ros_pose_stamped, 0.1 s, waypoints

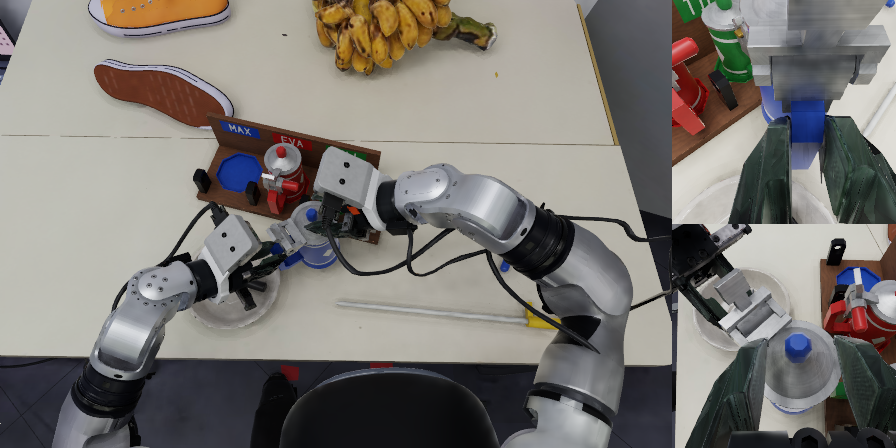R 311 44 180, 21 77 -60, 96 -27 0, 39. L 281 98 117, 44 -75 -49, -86 -51 1, 14. Camera 79 30 678, 39 -2 -92, -5 -100 0
right_pose: {position: {x: 0.3106, y: 0.0442, z: 0.1802}, orientation: {x: -0.711, y: -0.542, z: -0.357, w: 0.271}}
right_gripper: {position: 0.0394}
left_pose: {position: {x: 0.2806, y: 0.0983, z: 0.1169}, orientation: {x: 0.753, y: -0.424, z: 0.434, w: 0.254}}
left_gripper: {position: 0.0140}

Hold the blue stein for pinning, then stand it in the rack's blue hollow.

right_pose: {position: {x: 0.3046, y: 0.0218, z: 0.2044}, orientation: {x: -0.710, y: -0.543, z: -0.357, w: 0.272}}
right_gripper: {position: 0.0402}
left_pose: {position: {x: 0.2799, y: 0.0981, z: 0.1167}, orientation: {x: 0.751, y: -0.426, z: 0.435, w: 0.256}}
left_gripper: {position: 0.0000}
